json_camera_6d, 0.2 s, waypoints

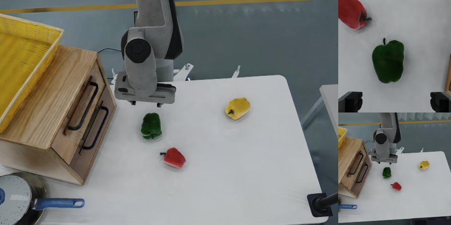R -80 -33 997, 1 47 88, -99 -9 5, 78. Camera 997, -2 -48 -88
{"arm": {"position": [-0.080, -0.033, 0.997], "rotation": [-0.102, 0.877, -0.470, -0.995, -0.087, 0.053], "gripper": 0.078}}

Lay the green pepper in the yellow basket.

{"arm": {"position": [-0.069, -0.021, 0.997], "rotation": [-0.120, 0.872, -0.474, -0.992, -0.095, 0.077], "gripper": 0.078}}
